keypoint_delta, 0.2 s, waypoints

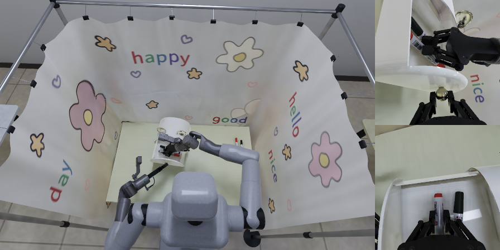R -132 1245 496, -65 76 8, 23 9 97, 14. L -120 1235 402, 71 28 64, 42 -91 -6, 21. Camera 1427, 1 87 49, 100 -1 0

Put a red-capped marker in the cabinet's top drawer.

R500502499503502513496499485 L500500500497507500503493500
